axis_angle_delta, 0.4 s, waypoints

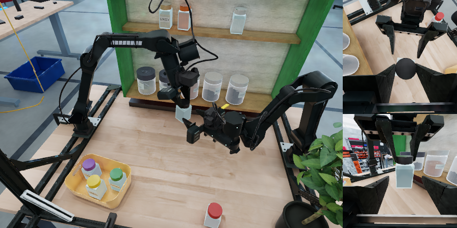R 4 -22 186, 61 79 -4, 79 -61 0, 73. L 30 13 229, -20 -38 -90, -89 46 0, 43. Camera -593 -34 717, 74 11 -66, 16 -99 1

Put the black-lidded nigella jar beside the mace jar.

right position: 2.3 2.9 -0.2; rotation: -0.12 -0.97 0.21 0.2; gripper: 3.3
left position: 0.0 0.0 0.0; gripper: 2.6
